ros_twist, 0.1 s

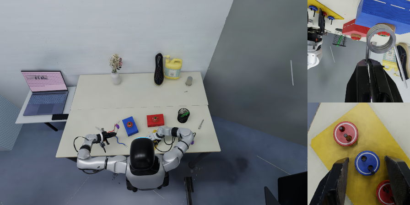R 207 -44 17, -22 45 -87, 91 41 -2, 36. L 246 217 129, 39 -79 -48, 83 52 -19, 2. Camera -195 -49 1213, 54 -1 -84, -5 -100 -1

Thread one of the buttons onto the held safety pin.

right_twist: {linear: {x: 0.000, y: 0.000, z: 0.000}, angular: {x: 0.00, y: 0.00, z: 0.00}}
right_gripper: {position: 0.036}
left_twist: {linear: {x: -0.008, y: -0.069, z: -0.016}, angular: {x: -0.13, y: -0.36, z: -0.59}}
left_gripper: {position: 0.000}
